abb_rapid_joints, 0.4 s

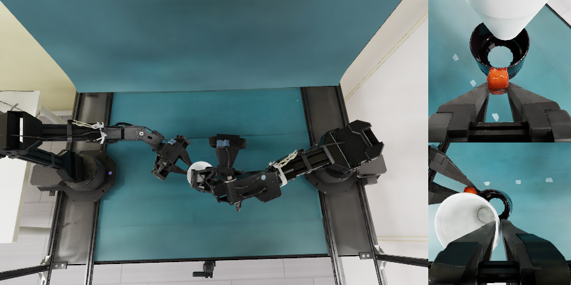R joints 19 17 -25 -24 94 110, -72 -13 278, 37 19 -91, -1 -98 -21, 2. L joints 11 -9 39 -62 37 89, -27 69 175, -41 -64 -65, -83 55 -2, 19. Camera -238 -7 1002, 35 -1 -94, -3 -100 0
T_ROB_R: MoveAbsJ [19.1,17.5,-25.2,-24.5,94.0,109.8], vmax, fine, tool0;
T_ROB_R: g_MoveTo 1.7;
T_ROB_L: MoveAbsJ [11.0,-9.0,39.2,-61.6,37.1,89.3], vmax, fine, tool0;
T_ROB_L: g_MoveTo 18.8;

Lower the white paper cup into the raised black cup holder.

T_ROB_R: MoveAbsJ [18.1,16.3,-15.7,-23.7,86.3,112.1], vmax, fine, tool0;
T_ROB_R: g_MoveTo 1.2;
T_ROB_L: g_MoveTo 0.0;
